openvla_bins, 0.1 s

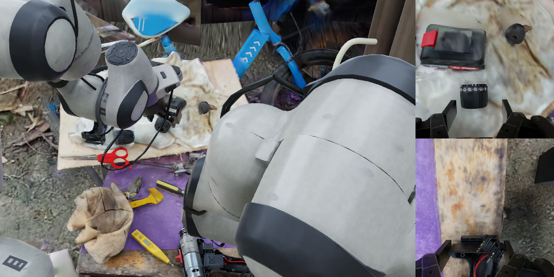R 106 278 1012, -1 72 69, 5 69 -72, 72. L -126 -49 1268, 17 37 91, 94 23 -27, 65. Camera 913, 0 -74 -68

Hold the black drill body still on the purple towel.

128 128 128 128 128 128 92 129 129 131 128 128 128 189
